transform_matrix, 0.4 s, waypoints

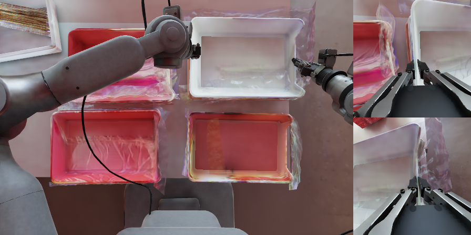R 528 -396 118, 56 20 -81, -1 -97 -24, 8. L 531 -37 146, 13 -24 -96, -1 -97 24, 9. Camera 296 14 933, 4 0 -100, 0 -100 0
right matrix: 0.830 -0.011 0.558 0.528 -0.145 -0.970 0.196 -0.396 0.539 -0.244 -0.806 0.118; gripper: 0.008
left matrix: 0.991 -0.013 0.131 0.531 0.018 -0.972 -0.236 -0.037 0.130 0.237 -0.963 0.146; gripper: 0.009

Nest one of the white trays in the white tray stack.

right matrix: 0.832 -0.012 0.555 0.532 -0.145 -0.970 0.196 -0.396 0.536 -0.244 -0.808 0.092; gripper: 0.000
left matrix: 0.991 -0.013 0.132 0.535 0.019 -0.970 -0.240 -0.040 0.131 0.241 -0.962 0.122; gripper: 0.000
